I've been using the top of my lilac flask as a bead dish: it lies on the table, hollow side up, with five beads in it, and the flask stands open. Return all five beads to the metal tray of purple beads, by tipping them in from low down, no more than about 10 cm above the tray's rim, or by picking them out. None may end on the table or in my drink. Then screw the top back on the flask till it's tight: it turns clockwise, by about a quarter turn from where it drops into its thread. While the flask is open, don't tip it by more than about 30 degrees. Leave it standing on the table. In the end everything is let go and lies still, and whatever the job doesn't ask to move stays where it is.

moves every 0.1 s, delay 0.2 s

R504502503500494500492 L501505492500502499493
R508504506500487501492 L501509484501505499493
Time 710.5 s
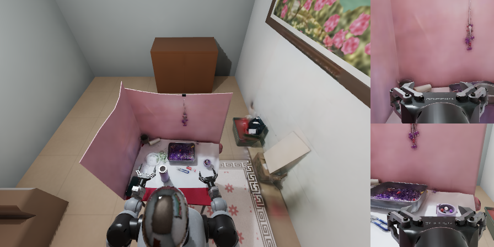C549 R543787384484525595598498517103e572767223 L435765383515510598599503485102e407761217

R522508512501478499494 L501520472501508499495e481465478
R527512515501471499500 L501526464501510498500e479458476
R537515518501470498500 L505534461500511498500
R536516519500469499500 L508535463501511499500
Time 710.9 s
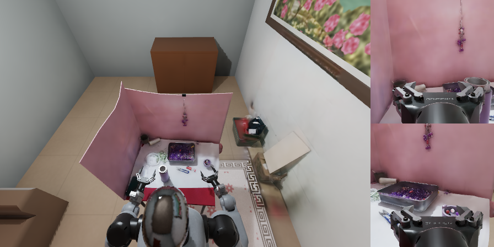C549 R544789386458524588590501543095e585765231 L437768375524506597597501476096e403753212

R536516520500469499500 L518537472501510499500
R536516520500469500500 L527539479501509498500
R533515520500473500500 L530533486502507498500
R530513521500477500500 L527529492502505499500
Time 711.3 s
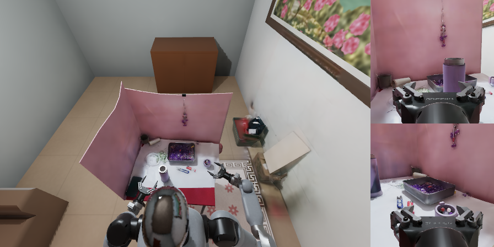C549 R555794391417522552553500585095e606761264 L446782361541502591591500459096e400745208

R519508515500485500500 L519519496501503499500
R513505513500494501500e505487538 L511512497
R505504505e507488516 L505505499
R503505501 L502501500e496501503
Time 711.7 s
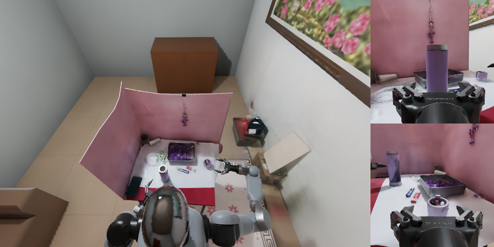C549 R563797396407521532532499595095e607761289 L453790359545500589589500455096e402749210

Le495500503
hold
hold
hold
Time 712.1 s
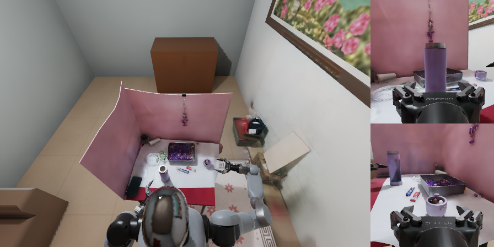C549 R564798397407521530531499595095e608758293 L454791359545500589589500455096e401750211

R494505503 L504500508
R488511507 L508499516
R476519512 L513498527
R469522516e492503517 L516499534
R467517514e495500514 L516499533e501528527
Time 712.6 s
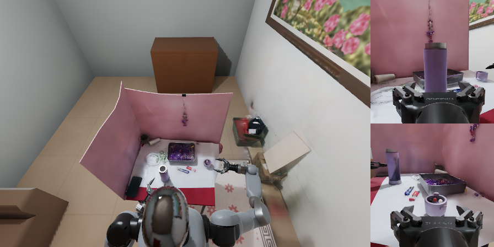C549 R560801399407521530531499595095e607759295 L456790363545500589589500455096e402754213

R471513509 L514500527e499522525
R480506506 L510501517
R487503504 L505501510
R495501502 L502502504
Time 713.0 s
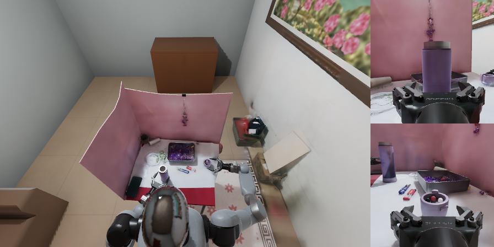C549 R549807404407521531531499595095e604761299 L462790375545499589589500455096e403763222

R498501501e504496502 L501502501
Re504495501
hold
hold
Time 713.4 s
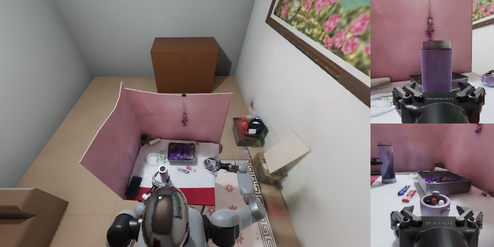C549 R547808404407521530531499595095e604761300 L463790377545499589589500455096e403765224

hold
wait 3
R500500500500500500460 L500500500500501500460
R500500500500500500460 L500500500500501500460
R500500500500500500460 L499500500500500500460
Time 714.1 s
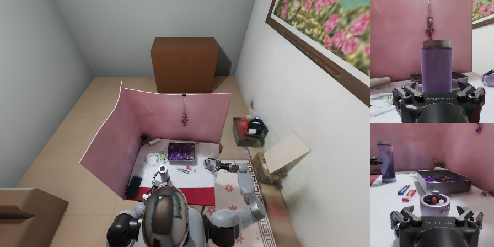C549 R547808405407521530531499595090e604760300 L463790377545500589589500455091e403765224

R500500500500500500460 L499500500500500500460
R500500500500500500460 L499499500500500500460
R500500500500500500460 L499499500500500500460
R500500500500500500460
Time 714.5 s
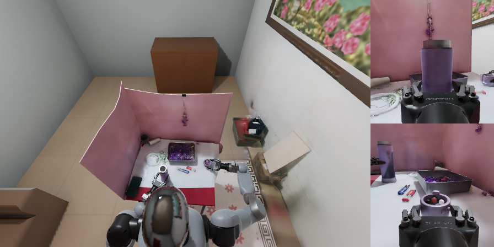C549 R547808405407521530531499595065e604760300 L463790377546500589589500454070e403765224

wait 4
R499488500
R497476501
R485460509502501499490
R474452517504503499490
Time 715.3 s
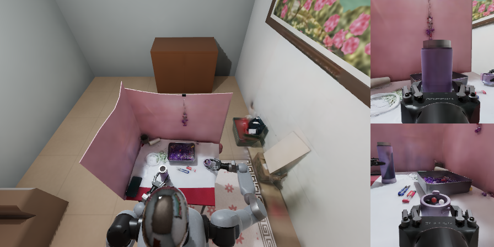C549 R546804405407521531531500595065e606759299 L463790377546500589589500454070e403765224

R459455522507503497490
R452464525509504496490e499499503
R447474527514503494490
R446484528517502491490
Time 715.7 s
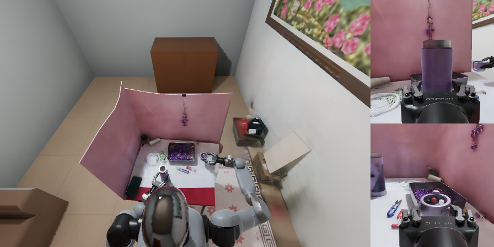C549 R534788415411522540538491592065e607758298 L463790377546500589589500454070e403765224

R446491528518502490490
R448494528520502489490
R448496528520502488490
R448497528520502488490
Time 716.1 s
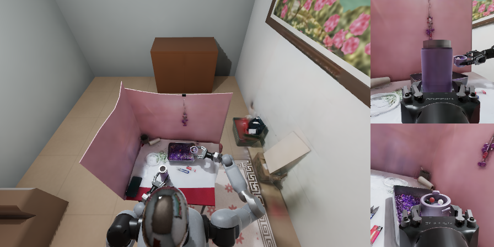C549 R516785426416524549539465585065e603760303 L463790377546500589589500454070e403765224

R453496524518501490490
R459498521515501492490
R474499515510501495490
R484499508505500497490
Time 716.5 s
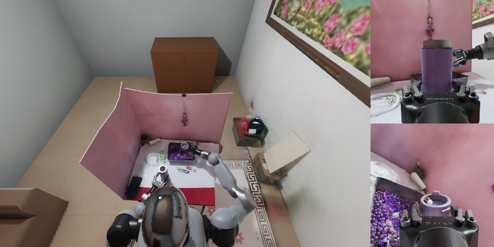C549 R495785437423522559533434568065e593765311 L463790377546500589589500454070e403765224

R495500505
R498498502e495504500
Re496504498
hold
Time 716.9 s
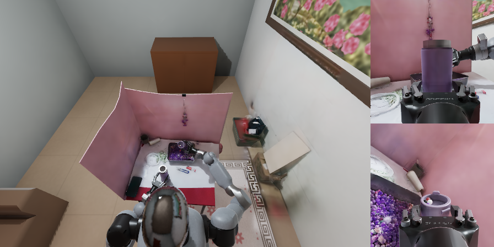C549 R491785439423522560531430565065e589766314 L463790377546500589589500454070e403765224

hold
hold
R499499500505499496490
R499500500511497492490
R499500499518494485490
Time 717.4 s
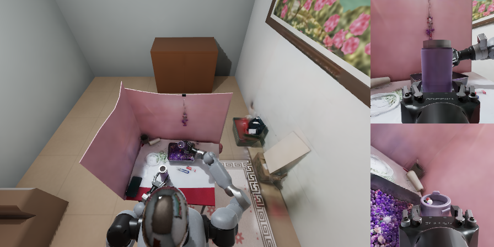C549 R491785439423522560530429564065e589766314 L463790377546500589589500454070e403765224

R501500500524493480490
R501499500526493479490
R499500499526492478490
R498500498526492478490
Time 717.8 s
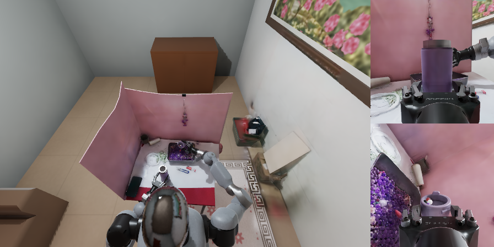C549 R491786439424521561503407536065e592763315 L463790377546500589589500454070e402765224

R499498499527492478490 Le495499503
R499500498527492479490 Le494499503
R499499499527493479490
R500501500527493479490
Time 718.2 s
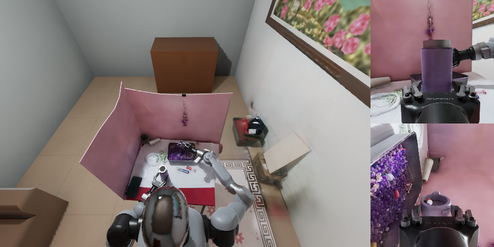C549 R491786439423520561474403500065e594760317 L462790377546500589589500454070e402765224

R499500499527493479490
R501500500527494479490
R500500499528493479490
R498489496529491482490
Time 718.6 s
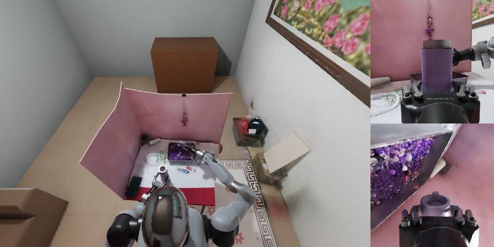C549 R491786439423518561447429454065e598755319 L463790377546500589589500454070e401764225

R498480494529490485490
R497467492528488490490
R494458489527486494490e503492505
R490457481524484498490e501495504 L501501500500502500490
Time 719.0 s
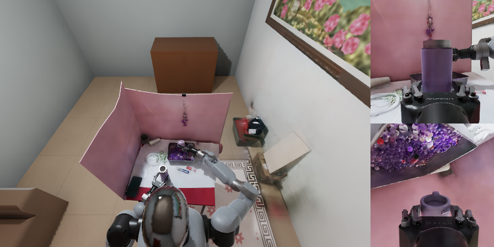C549 R489780437418510556444463425065e600752321 L463790377546500589589500454070e401764225

R486459473521483501490 L501501500500504500490
R479469462514481502490 L500500500500508500490
R474477454509480503490 L500500499500510500490
R471485449505479504490 L499501500501510501490
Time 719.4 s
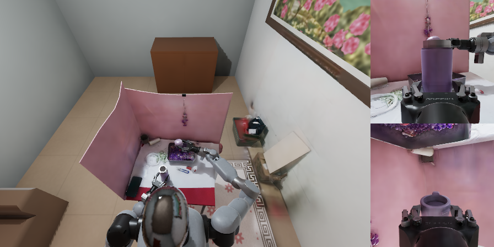C549 R484763426406495535466492406065e600749323 L464790377550500587587499450070e398764226

R469489445503479505490 L500501500500511501490
R469490446502480505490 L499501500500511501490
R468491445501480505490 L499501500500510500490
R468493444501479505490 L499502500500509500490
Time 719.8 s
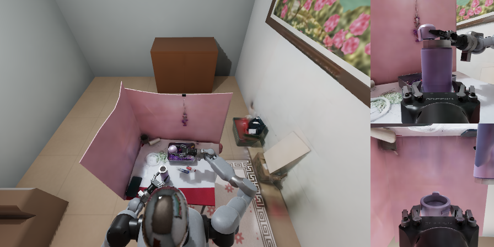C549 R473757404401488504496498400065e597750326 L464790376563499578578499437070e390763233

R468495444501478504490 L499502501500508501490
R472501453500480503490 L498501501500506501490
R476505460500482503490 L498501501500503500490
R484506475500488502490
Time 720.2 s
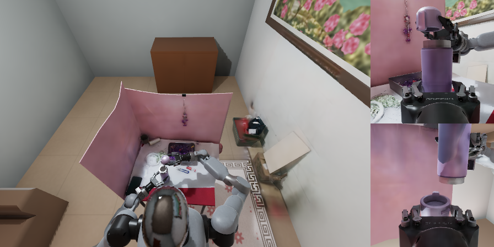C549 R461754380405482473527500404065e590752330 L465790376572499569569500428070e384763239

R491504487499494501490
R497501497
hold
hold
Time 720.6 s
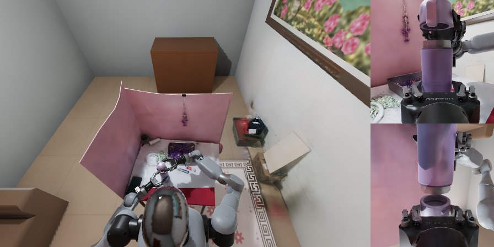C549 R455756370411479459542501409065e582754334 L464790376573499568568500427070e383763240

hold
R501503501
R503505502
R504506503
R503505502
R502506501
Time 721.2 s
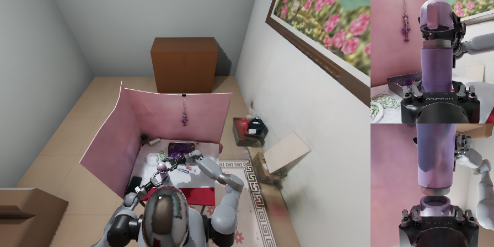C549 R456757370411479459542500409065e582754334 L464790376573499568568500427070e383763240

R501507501e501495504
R501508501e501494505
R501508502
R502507502
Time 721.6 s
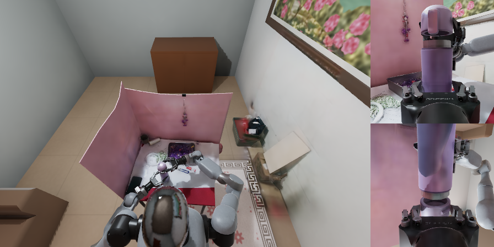C549 R457759370411479459542500409065e582754334 L464790376573499568568500427070e383763240

R501507501
R500507500
R500508500
R500508500e499497504
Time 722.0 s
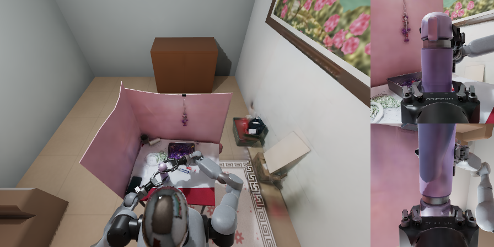C549 R457762371411479459542500409065e581753335 L464790376573499568568500427070e383763240

R500509500e500496504
R500508500
R500506500
R501505501
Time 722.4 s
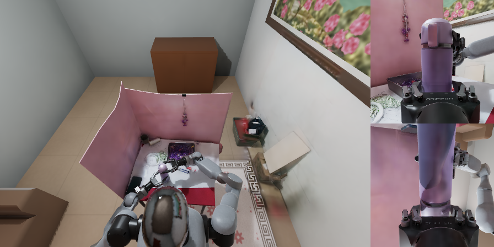C549 R457765371411479459542500409065e581753335 L464790376573499568568500427070e383763240

R501505501
R501503501
hold
hold
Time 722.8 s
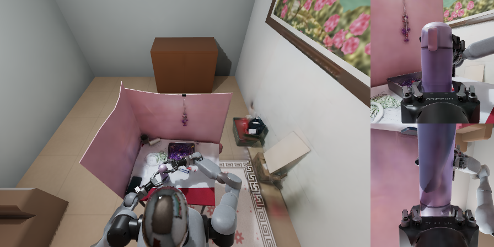C549 R457766371411479459542500409065e581753335 L464790376573499568568500427070e383763240

hold
R500502501500506500490 L500500500500498500490
R500502502500512500490 L500500500500497500490
R501502501500516500490 L501500498500496500490
R501502501500518499490 L501500499500495500490
R502502501500518499490 L502500498500495500490
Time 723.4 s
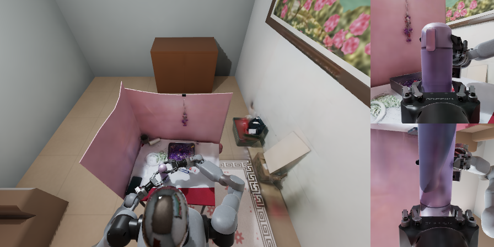C549 R456767372406479473528501404065e587754330 L464790377570499571571500430070e385763238

R502501502500518500490e521510466 L502500498500495500490
R502502502499518500490e517513465 L501500498500495500490
R502502503499519500490 L502500499500495500490
R502502503499519499490 L502500499499495500490
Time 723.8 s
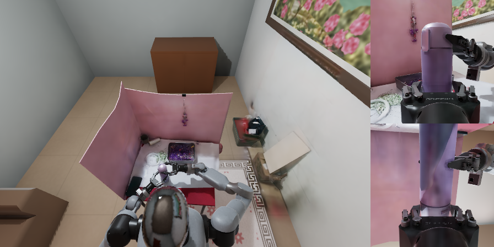C549 R456767373402479495505502400065e596756320 L463790377565499576576500435070e388763235

R503502503499518500490 L502500498499495500490
R503502502499518500490e504513469 L502500497500496500490
R503502503499519500490e501516467 L502500498500495499490
R503502504499519500490 L502500499500495499490
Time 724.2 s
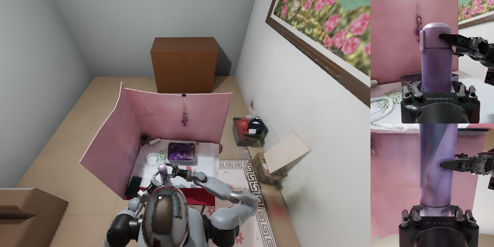C549 R456766374405479521478501402065e600760309 L463790377559500581581500441070e391764232

R504502504499519500490 L501500499500495500490
R504502505499519500490 L501500499500495500490
R504502505499519499490 L501500499500495500490
R504502505499519499490 L500500499499495500490
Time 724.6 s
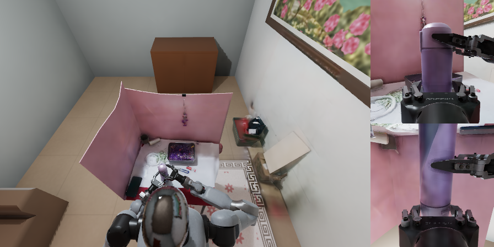C549 R457766375414478545453501412065e599766298 L463790377553499585585500447070e396764229

R504502505499519500490 L500500499499494500490
R504502505499516500490 L500500499500495499490
R504502505499513500490e488508500 L501500498500496499490
R503502504499510500490e492504508 L501500499
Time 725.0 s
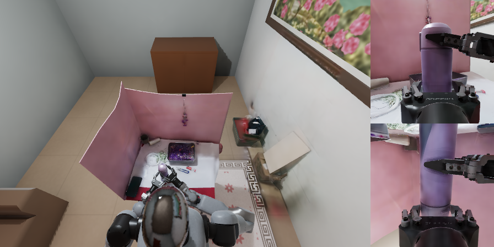C549 R457766376428479566432501426065e594772290 L463790377547500588588500453070e400765226

R500500500500500500490 L500500500500500500490
R500500500500500500490
hold
hold
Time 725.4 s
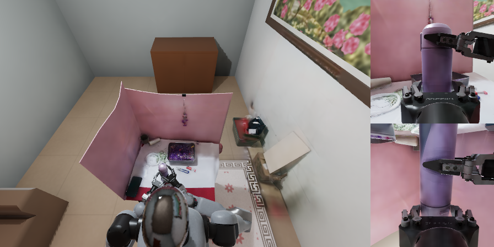C549 R458766377434479572426500432065e592774291 L462790377545499589589500455070e402765225

hold
hold
R500500500500500500536 L500500500500499500526
R500500500500500500536 L500500499500499500526
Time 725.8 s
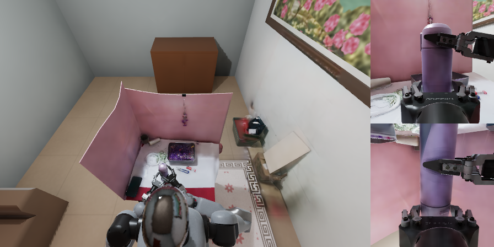C549 R458766377435479573425500433065e591774291 L463790377545499589589500455070e401765225

R502500498500500500532 L499500498500500500523
R503500497500500500514e508491515 L499499496500500500508
R508498490e516485514 L495498491
R511495482501497500500 L492497486500501500500
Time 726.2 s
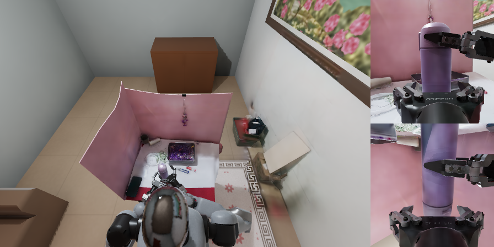C549 R459767377435479573425500434099e593773291 L462790377545500589589500455094e401764224

R524494472500495500500 L486497477500502500500
R535492466500494500500 L482495469500503500500
R539492474500492500500 L482497469
R538492485500490500500 L483496473500502500500
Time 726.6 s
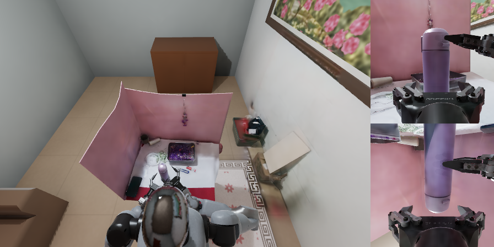C549 R467766369432479571428501431100e602765292 L458789369547499588588500453095e398758219

R528494495501493500500 L489497482
R517495498501496500500 L494498490
R506496499 L498498496
R502497500
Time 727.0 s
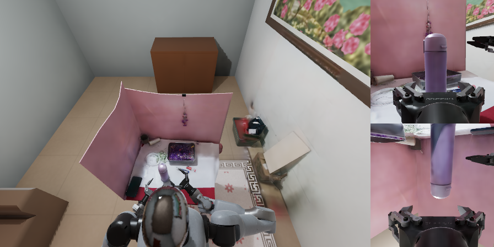C549 R480764363425479562436500423100e616750288 L453788359549500587587500451095e393748213

R499497499
R500497499
R500497499
R500498499
hold
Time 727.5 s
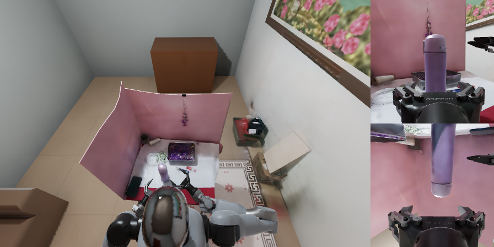C549 R481763363425479562436500423100e617748288 L453788359549499587587500451095e393747213

hold
hold
hold
hold
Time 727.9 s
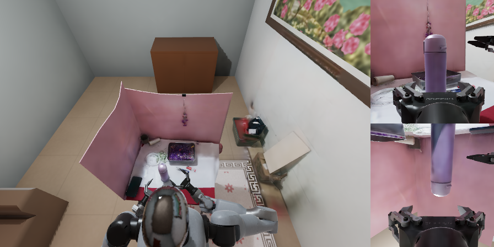C549 R481763363424479562437500423100e618748288 L453788359549499587587500451095e393747213

hold
hold
hold
hold
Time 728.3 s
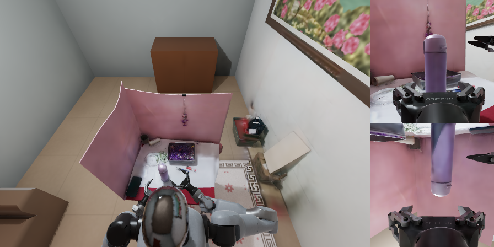C549 R481763363424479562437500423100e618748288 L453788359549499587587500451095e393747213

hold
hold
hold
hold
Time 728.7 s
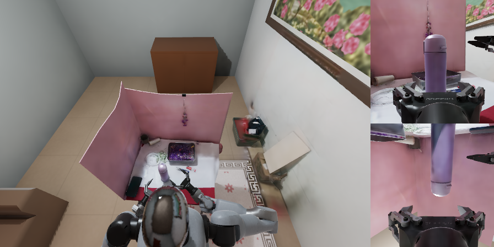C549 R481763363424479562437500423100e618748288 L453788359549499587587500451095e393747213

done
